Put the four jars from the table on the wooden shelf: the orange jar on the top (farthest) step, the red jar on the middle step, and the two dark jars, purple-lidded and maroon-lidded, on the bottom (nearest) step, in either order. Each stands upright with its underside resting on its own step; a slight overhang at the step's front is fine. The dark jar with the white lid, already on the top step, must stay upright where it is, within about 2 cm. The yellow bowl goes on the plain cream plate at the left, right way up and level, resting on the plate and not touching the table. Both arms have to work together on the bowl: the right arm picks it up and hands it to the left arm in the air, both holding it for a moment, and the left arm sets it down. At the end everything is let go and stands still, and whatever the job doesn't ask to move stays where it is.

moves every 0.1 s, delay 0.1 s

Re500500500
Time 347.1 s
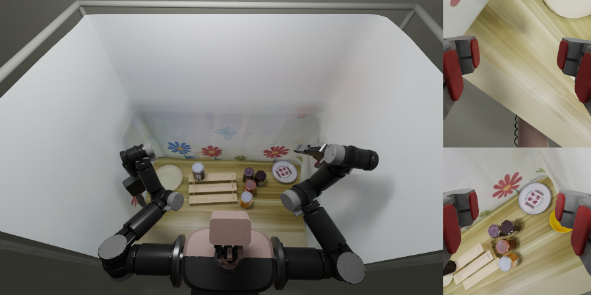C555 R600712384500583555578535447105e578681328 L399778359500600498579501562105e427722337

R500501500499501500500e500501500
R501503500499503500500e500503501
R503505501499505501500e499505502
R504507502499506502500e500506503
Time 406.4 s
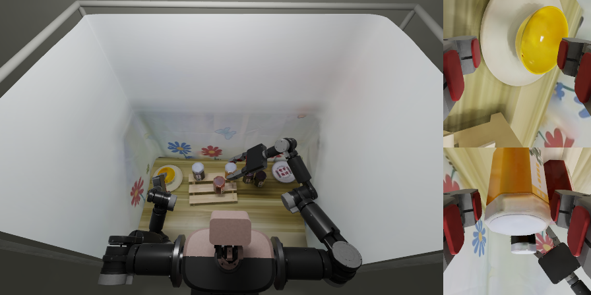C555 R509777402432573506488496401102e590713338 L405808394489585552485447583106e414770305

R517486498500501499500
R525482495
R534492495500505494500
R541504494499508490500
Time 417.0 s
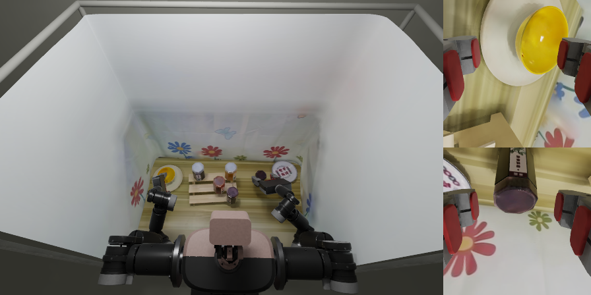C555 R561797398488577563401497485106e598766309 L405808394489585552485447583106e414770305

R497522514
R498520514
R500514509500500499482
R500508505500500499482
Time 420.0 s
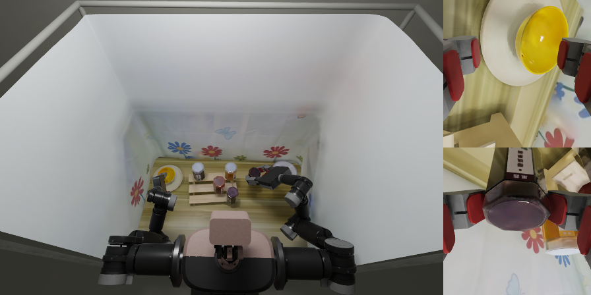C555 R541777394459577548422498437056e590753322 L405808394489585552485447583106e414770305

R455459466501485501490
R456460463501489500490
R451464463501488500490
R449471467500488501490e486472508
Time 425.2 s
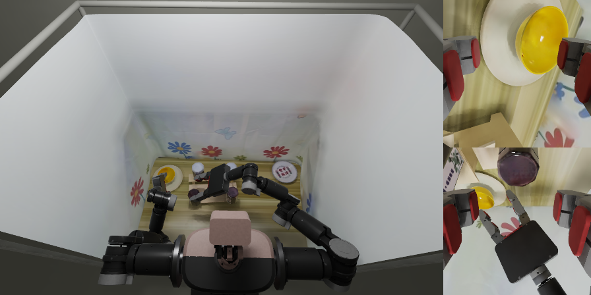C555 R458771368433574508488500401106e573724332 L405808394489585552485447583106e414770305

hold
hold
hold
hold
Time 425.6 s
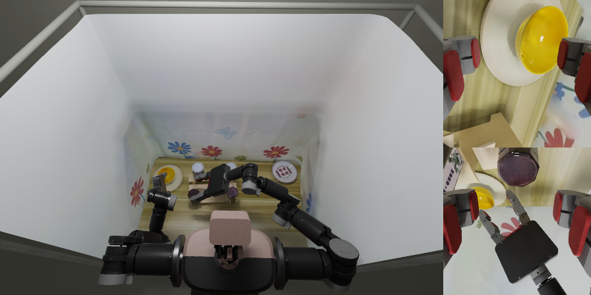C555 R458772368433574508488499401106e573724333 L405808394489585552485447583106e414770305

hold
hold
hold
hold
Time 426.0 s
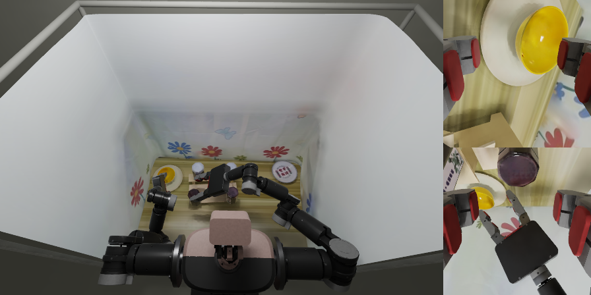C555 R458772368433574508488499401106e573725333 L405808394489585552485447583106e414770305

hold
hold
hold
hold
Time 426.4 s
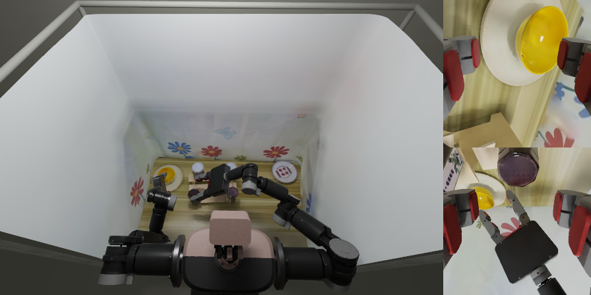C555 R458772368433574508488499401106e573725332 L405808394489585552485447583106e414770305

done
